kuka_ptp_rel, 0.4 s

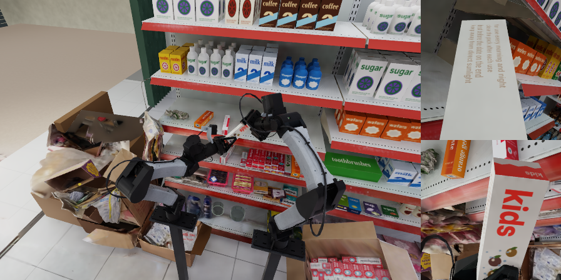R joints 36 67 94 -60 -6 53, 241 -34 395, 61 57 -55, 3 -71 -70, 66. L joints -26 51 20 44 22 -32, 256 31 309, 64 -74 22, -74 -51 44, 28. Camera -564 -102 914, 77 22 -60, 27 -96 0

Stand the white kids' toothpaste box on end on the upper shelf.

R: GRIP(65.4)
L: PTP_REL {A1 -1.58, A2 0.89, A3 1.02, A4 1.01, A5 -1.58, A6 0.02}
L: GRIP(21.5)
